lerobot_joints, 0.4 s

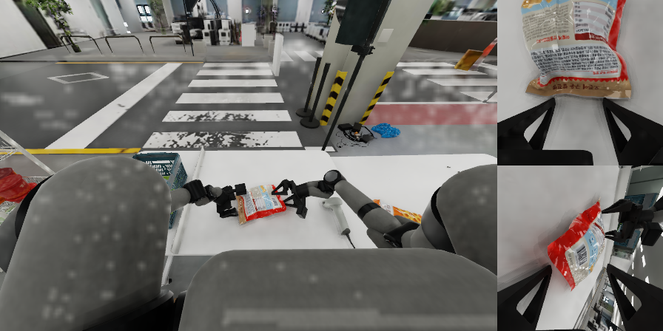R joints -10 28 -16 -82 -105 -71 12, 456 -77 46, 6 83 -56, 4 56 83, 89. L joints -19 54 -49 -107 3 25 -40, 433 118 17, 11 -49 -87, -98 -18 -2, 79. Torso joints 650. Base. Camera 65 60 640, 71 -1 -71, -1 -100 0
{"right_j1.pos": -9.8, "right_j2.pos": 27.7, "right_j3.pos": -16.4, "right_j4.pos": -81.9, "right_j5.pos": -105.0, "right_j6.pos": -70.7, "right_j7.pos": 12.1, "right_grip.pos": 99, "left_j1.pos": -18.7, "left_j2.pos": 53.7, "left_j3.pos": -48.8, "left_j4.pos": -107.3, "left_j5.pos": 2.7, "left_j6.pos": 25.2, "left_j7.pos": -40.0, "left_grip.pos": 87, "t1.pos": 650.3, "forward.pos": 0.0, "left.pos": 0.0, "turn_left.pos": 0.0}

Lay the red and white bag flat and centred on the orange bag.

{"right_j1.pos": -7.9, "right_j2.pos": 26.1, "right_j3.pos": -16.0, "right_j4.pos": -84.2, "right_j5.pos": -101.7, "right_j6.pos": -71.1, "right_j7.pos": 7.8, "right_grip.pos": 100, "left_j1.pos": -18.7, "left_j2.pos": 53.7, "left_j3.pos": -48.8, "left_j4.pos": -107.3, "left_j5.pos": 2.7, "left_j6.pos": 25.2, "left_j7.pos": -40.0, "left_grip.pos": 89, "t1.pos": 650.2, "forward.pos": 0.0, "left.pos": 0.0, "turn_left.pos": 0.0}
